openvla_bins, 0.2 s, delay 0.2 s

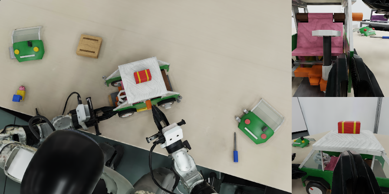R 23 34 805, -46 -88 15, 89 -43 16, 0. L -95 42 879, 96 -28 -3, 27 92 -29, 6. Camera 928, 0 -30 -95

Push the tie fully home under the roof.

128 131 133 128 128 128 0 128 128 128 128 128 128 0
